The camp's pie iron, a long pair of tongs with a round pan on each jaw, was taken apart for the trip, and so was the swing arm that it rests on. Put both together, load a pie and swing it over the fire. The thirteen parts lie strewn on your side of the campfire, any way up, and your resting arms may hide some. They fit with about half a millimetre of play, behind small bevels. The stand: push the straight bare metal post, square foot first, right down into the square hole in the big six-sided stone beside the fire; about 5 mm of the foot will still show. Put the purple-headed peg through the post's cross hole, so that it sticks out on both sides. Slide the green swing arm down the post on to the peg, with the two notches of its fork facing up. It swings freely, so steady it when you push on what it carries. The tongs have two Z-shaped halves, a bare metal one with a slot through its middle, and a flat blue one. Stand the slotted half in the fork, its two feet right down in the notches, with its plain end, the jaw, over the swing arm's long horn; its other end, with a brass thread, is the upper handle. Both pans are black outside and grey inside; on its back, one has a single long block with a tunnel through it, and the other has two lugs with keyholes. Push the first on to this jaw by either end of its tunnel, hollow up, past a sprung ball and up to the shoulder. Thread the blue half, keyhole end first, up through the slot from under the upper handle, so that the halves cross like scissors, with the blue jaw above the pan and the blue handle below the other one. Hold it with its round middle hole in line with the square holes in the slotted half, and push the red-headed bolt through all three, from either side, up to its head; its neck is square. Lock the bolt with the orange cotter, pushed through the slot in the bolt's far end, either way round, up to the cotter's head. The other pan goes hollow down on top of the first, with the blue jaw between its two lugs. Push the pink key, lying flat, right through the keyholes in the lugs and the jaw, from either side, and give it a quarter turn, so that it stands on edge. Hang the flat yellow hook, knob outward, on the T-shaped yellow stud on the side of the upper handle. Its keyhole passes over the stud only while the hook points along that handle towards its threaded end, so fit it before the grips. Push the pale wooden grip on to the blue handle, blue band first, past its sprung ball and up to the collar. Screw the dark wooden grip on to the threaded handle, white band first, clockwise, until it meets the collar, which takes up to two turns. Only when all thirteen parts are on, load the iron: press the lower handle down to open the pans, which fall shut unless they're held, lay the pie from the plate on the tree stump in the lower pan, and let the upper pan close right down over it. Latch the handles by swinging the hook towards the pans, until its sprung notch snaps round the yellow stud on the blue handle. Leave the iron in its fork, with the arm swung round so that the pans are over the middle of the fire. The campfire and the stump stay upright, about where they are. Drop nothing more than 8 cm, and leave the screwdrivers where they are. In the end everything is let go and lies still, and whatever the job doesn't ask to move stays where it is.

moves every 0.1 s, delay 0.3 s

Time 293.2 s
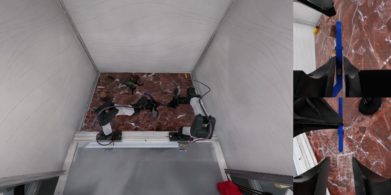C559 R551703360413543525546554570036 L535708362595527517486583446010

R493505501501500500508
R490507502501500500506
R487509500
R487510499
R488509500
R490508501
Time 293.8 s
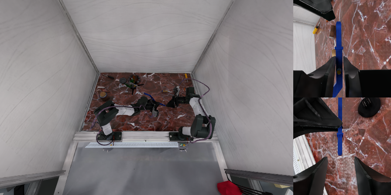C559 R549703361413542524546553572043 L535708362595527517486583446010

R492508502
R492509502
R492509502500502497500
R494509501500502497500
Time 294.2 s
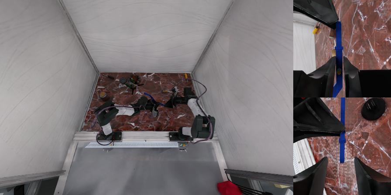C559 R545705361412541523544554572043 L535708362595527517486583446010

R497507501500502497500
R500507500500502497500
R500507498500502498500
R500507498
